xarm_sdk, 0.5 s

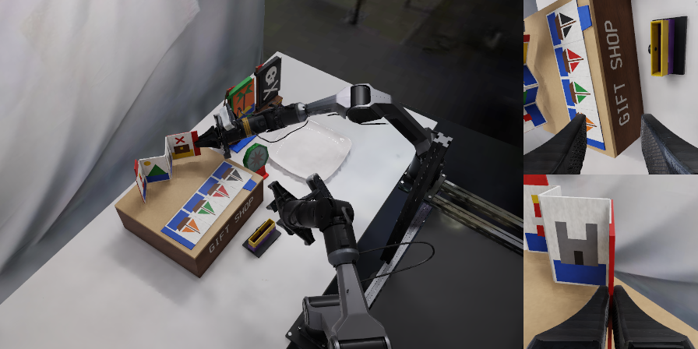R 548 104 194, 63 76 -17, 77 -64 0, 3. L 202 207 263, 64 -13 -76, -75 12 -66, 39. Camera -109 693 1158, 36 -49 -79, -81 -59 0
right.set_servo_cartesian([548.2, 104.5, 194.5, -180.0, -80.3, 50.4])
right.set_gripper_position(22)
left.set_servo_cartesian([201.7, 207.1, 262.6, -139.1, -0.8, -100.2])
left.set_gripper_position(333)

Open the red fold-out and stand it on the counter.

right.set_servo_cartesian([547.7, 105.9, 182.2, -179.5, -80.3, 49.9])
right.set_gripper_position(0)
left.set_servo_cartesian([234.1, 208.6, 250.7, -140.7, -6.1, -89.8])
left.set_gripper_position(338)
